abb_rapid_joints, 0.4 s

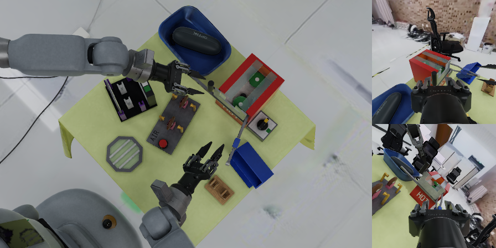R joints 16 50 -102 110 60 -6 64, 580 -129 157, 95 17 -27, 31 -69 66, 45. L joints -3 -46 55 -82 -72 22 10, 671 23 201, 54 -65 -53, -77 -64 0, 43. Camera 361 -228 1448, 15 16 -98, 72 -69 0
T_ROB_R: MoveAbsJ [16.0,49.6,-102.3,109.7,60.5,-5.6,64.3], vmax, fine, tool0;
T_ROB_R: g_MoveTo 45.5;
T_ROB_L: MoveAbsJ [-2.6,-45.5,55.1,-82.5,-71.8,22.1,9.8], vmax, fine, tool0;
T_ROB_L: g_MoveTo 43.2;

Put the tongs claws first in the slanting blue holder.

T_ROB_R: MoveAbsJ [15.4,50.6,-103.7,107.6,57.3,-4.6,64.2], vmax, fine, tool0;
T_ROB_R: g_MoveTo 46.5;
T_ROB_L: g_MoveTo 43.7;
